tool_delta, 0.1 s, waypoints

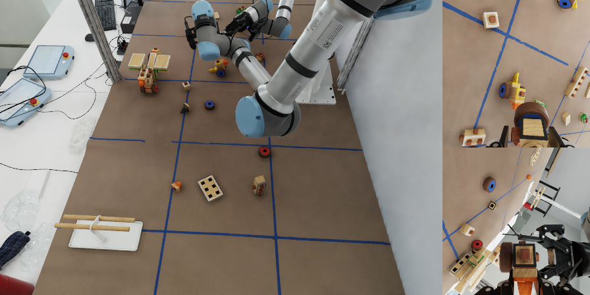R -7 773 1165, -74 16 -65, 23 -85 -47, 31. L -25 789 1124, 14 83 54, -30 -48 82, 57. Camera 1007, 0 82 58, 100 0 0

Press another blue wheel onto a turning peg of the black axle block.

R500500501500500501469 L501499485500500500499
